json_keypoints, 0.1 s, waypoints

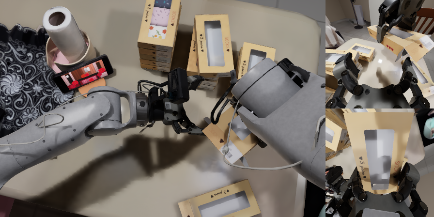R 408 -153 231, 12 -15 -98, -60 -80 5, 109. L 421 -55 217, 30 -94 -13, -95 -31 7, 120. Camera 227 14 884, 24 5 -97, 22 -98 0
{"right": {"points": [393.2, -135.2, 348.4, 446.8, -101.9, 227.6, 368.8, -204.6, 233.7]}, "left": {"points": [385.0, 58.2, 233.1, 355.1, -76.9, 222.1, 487.5, -33.2, 212.9]}}

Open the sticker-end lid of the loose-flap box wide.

{"right": {"points": [393.0, -135.6, 348.7, 445.6, -103.6, 228.1, 369.8, -202.9, 233.6]}, "left": {"points": [383.3, 54.8, 241.9, 351.0, -80.0, 232.2, 484.5, -38.5, 222.9]}}
